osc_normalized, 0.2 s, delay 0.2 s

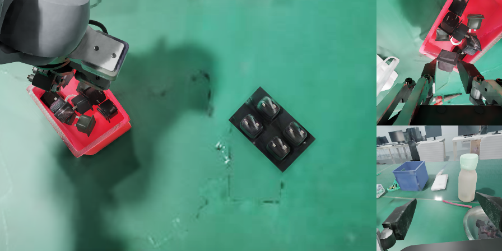R 418 -339 199, 93 24 -26, 25 -97 -1, 88. L 417 183 94, 13 17 -98, -93 36 -6, 31. Camera 146 -29 856, 24 3 -97, 1 -100 -3

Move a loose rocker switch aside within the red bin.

[0.000, 0.000, 0.000, 0.000, 0.000, 0.000, -1.00, -0.141, -0.087, 0.001, -0.065, 0.051, -0.242, 0.42]
